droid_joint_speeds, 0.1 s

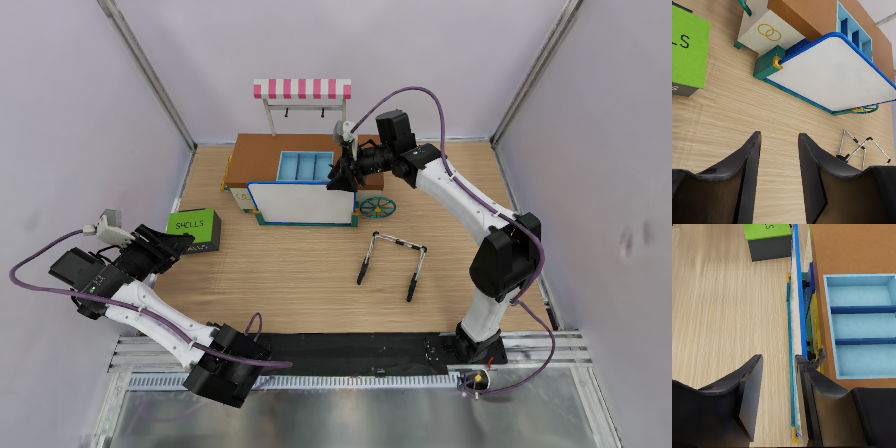R joints 29 105 97 -25 -54 -27, 362 34 265, 5 95 -32, 100 -6 -1, 29. L joints 62 51 52 -54 65 6, 210 377 245, 92 -20 -34, 8 -75 66, 29. Camera -116 13 863, 51 2 -86, -1 -100 -2

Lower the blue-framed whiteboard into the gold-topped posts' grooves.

[0.00, 0.00, 0.00, 0.00, 0.00, 0.00, 0.65, 0.00, 0.00, 0.00, 0.00, 0.00, 0.00, 0.66]
